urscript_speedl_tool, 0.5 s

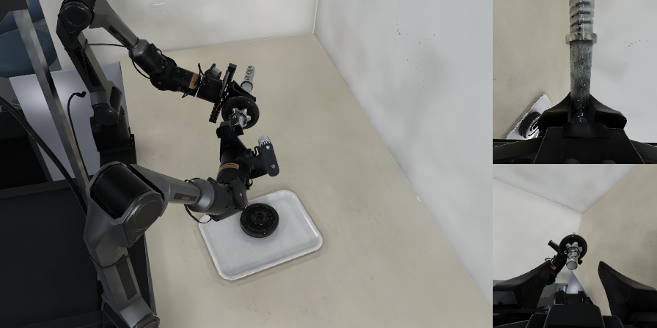R -16 761 791, 9 22 97, 26 94 -24, 84. L 5 802 970, 94 32 -13, 33 -93 16, 22. Camera 994, 0 73 69, 100 0 0

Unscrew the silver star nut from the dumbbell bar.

speedl(in_tool([-0.019, -0.009, 0.086, -0.01, 0.02, 0.32]), a=5) # right
rq_move(41) # right
speedl(in_tool([0.000, 0.000, 0.000, 0.00, 0.00, 0.00]), a=5) # left
rq_move(255) # left
